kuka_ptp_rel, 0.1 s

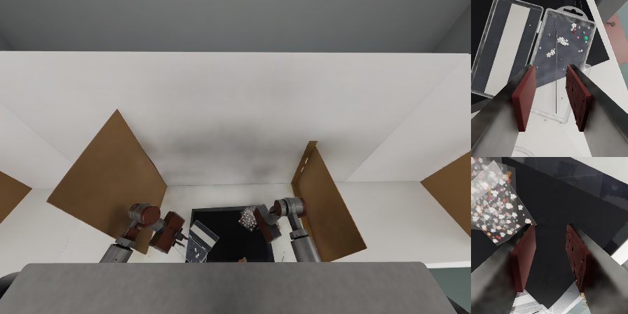R joints 102 -100 -98 -81 -1 92 76, 323 -143 92, 2 13 -99, -91 -40 -7, 25. L joints -78 -94 110 -108 -18 97 88, 271 241 98, -14 -40 -91, -95 32 0, 25. Torso joints 252. Base. Camera 63 -3 970, 66 -1 -75, -1 -100 1

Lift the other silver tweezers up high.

R: PTP_REL {A1 -2.02, A2 0.23, A3 1.19, A4 -1.45, A5 -0.63, A6 -0.60, A7 -5.71}
R: GRIP(25.2)
L: GRIP(25.5)
